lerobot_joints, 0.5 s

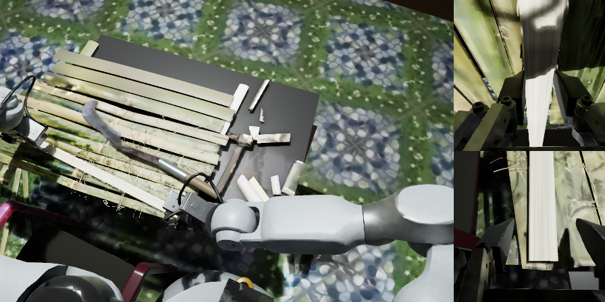R joints 14 85 -86 106 84 -26 22, 236 270 16, 4 64 -76, 100 -6 0, 61. L joints 149 -7 -91 -79 27 -9 54, 262 791 13, 3 42 -91, -100 5 0, 28. Camera 109 46 914, 36 15 -92, 39 -92 0
{"right_j1.pos": 14.2, "right_j2.pos": 85.5, "right_j3.pos": -86.1, "right_j4.pos": 105.5, "right_j5.pos": 84.1, "right_j6.pos": -25.8, "right_j7.pos": 21.9, "right_grip.pos": 62, "left_j1.pos": 149.4, "left_j2.pos": -7.2, "left_j3.pos": -90.9, "left_j4.pos": -78.9, "left_j5.pos": 27.2, "left_j6.pos": -9.5, "left_j7.pos": 54.5, "left_grip.pos": 28}

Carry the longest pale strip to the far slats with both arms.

{"right_j1.pos": 13.2, "right_j2.pos": 85.8, "right_j3.pos": -87.1, "right_j4.pos": 104.5, "right_j5.pos": 83.1, "right_j6.pos": -24.9, "right_j7.pos": 21.3, "right_grip.pos": 61, "left_j1.pos": 149.4, "left_j2.pos": -7.2, "left_j3.pos": -90.9, "left_j4.pos": -78.9, "left_j5.pos": 27.2, "left_j6.pos": -9.5, "left_j7.pos": 54.5, "left_grip.pos": 0}
